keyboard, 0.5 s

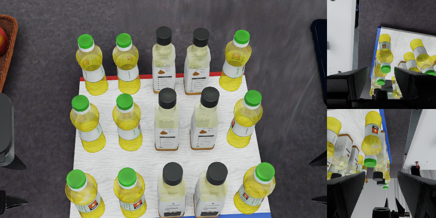R 216 511 186, -65 76 9, -12 1 -99, 50. L -197 511 181, 42 90 9, -22 1 97, 50. Camera 760, 0 86 51, 100 0 0

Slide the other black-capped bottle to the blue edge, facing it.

R> x1
